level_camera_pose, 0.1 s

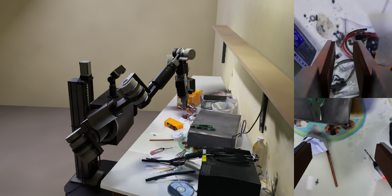R 209 618 1568, 17 98 -4, -20 0 -98, 56. L 256 713 1898, 8 100 6, -60 0 80, 16. Base. Head 1 43. Camera 866, 0 34 94, 100 0 0
R552654642517598496480500402056 L564678725508600506440500580016 B500500500 E500500

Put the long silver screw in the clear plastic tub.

L565681725508600505441501581016
